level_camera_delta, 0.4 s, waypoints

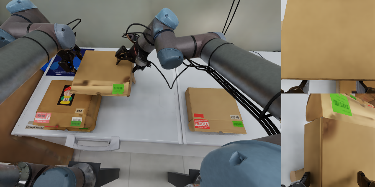R -90 498 444, -58 81 4, -81 -58 7, 88. L -329 512 462, 25 97 -2, -7 0 -100, 88. Camera 750, -2 87 50, 100 2 0

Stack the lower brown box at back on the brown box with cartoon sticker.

R371496439501499501500 L374499435500499500500
